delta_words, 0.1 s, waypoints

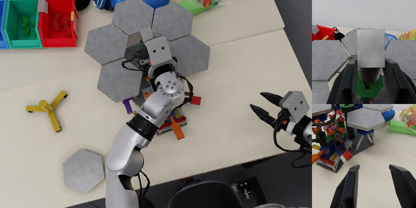R 250 723 242, -67 38 64, 70 0 72, 37. L -20 712 397, -34 25 91, 94 -2 35, 28. Camera 929, 0 95 31, 100 0 0

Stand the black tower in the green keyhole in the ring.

R right 0 tipright 1 close 1 L left 1 down 3 tipaway 0 close 28
